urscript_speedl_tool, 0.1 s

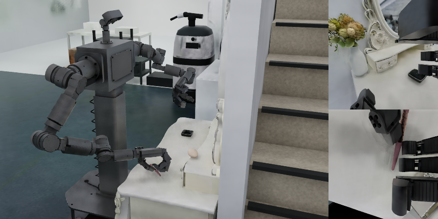R -35 865 1494, 15 99 -7, -99 15 7, 9, tips -60 -81 123, -61 -98 122, -34 -107 114, -6 -90 64. L 163 729 2182, 77 55 -32, -30 -13 -95, 112, tips -60 53 145, -86 178 129, -65 205 125, -11 105 32. Camera 892, 0 34 94, 100 0 0

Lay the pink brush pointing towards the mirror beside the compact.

speedl(in_tool([-0.287, -0.153, -0.008, -0.09, -0.34, -0.09]), a=5) # right
rq_move(237) # right
set_thumb([0.000, 0.000, 0.000]) # right
set_index([0.000, 0.000, 0.000]) # right
set_middle([0.000, 0.000, 0.000]) # right
set_ring([0.000, 0.000, 0.000]) # right
speedl(in_tool([0.000, 0.000, 0.000, 0.00, 0.00, 0.00]), a=5) # left
rq_move(28) # left
set_thumb([0.000, 0.000, 0.000]) # left
set_index([0.000, 0.000, 0.000]) # left
set_middle([0.000, 0.000, 0.000]) # left
set_ring([0.000, 0.000, 0.000]) # left
